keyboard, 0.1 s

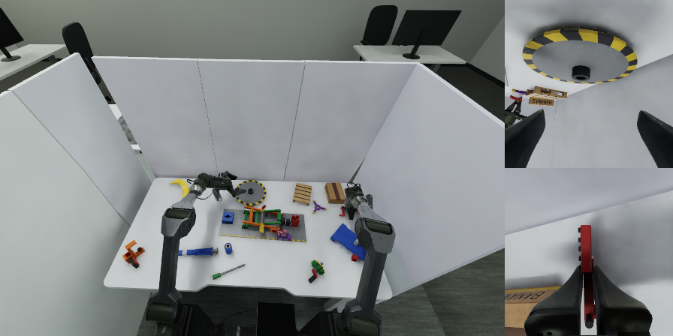R 504 917 565, 32 92 21, -20 28 -94, 10. L -73 847 672, 74 57 37, -46 3 89, 99. Camera 944, 0 73 68, 100 0 0

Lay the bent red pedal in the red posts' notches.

R> a4 r10 s16 k1 x10
